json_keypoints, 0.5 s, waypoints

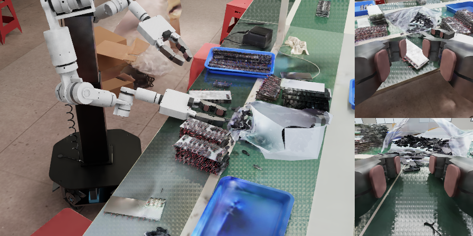R 618 -437 22, 93 -32 -20, -34 -94 -4, 73. L 492 -157 173, 58 -67 -46, -76 -64 -4, 44. Base. Camera 202 -2036 1131, 11 82 -56, 99 -13 0
{"right": {"points": [506.6, -398.7, 45.5, 633.4, -393.9, 23.9, 602.1, -481.1, 20.1]}, "left": {"points": [421.5, -76.9, 227.9, 467.0, -177.7, 171.3, 516.2, -136.3, 173.7]}, "base": [0.0, 0.0, 0.000]}

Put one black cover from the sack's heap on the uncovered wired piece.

{"right": {"points": [500.6, -396.8, 46.5, 627.1, -391.7, 23.7, 596.1, -479.0, 20.4]}, "left": {"points": [422.0, -76.6, 227.9, 466.7, -178.0, 171.5, 516.7, -136.1, 173.6]}}
